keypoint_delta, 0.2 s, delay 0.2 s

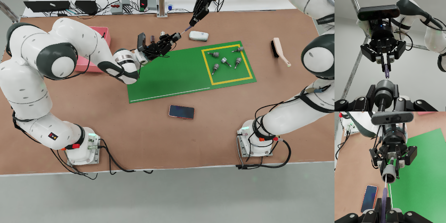R 123 588 625, -45 81 -36, -8 37 93, 10. L 45 654 601, 82 -54 17, 5 -23 -97, 30. Camera 1018, 1 95 31, 100 -1 0

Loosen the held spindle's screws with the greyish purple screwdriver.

R497496491502512522501501505 L502500498495503531503496472
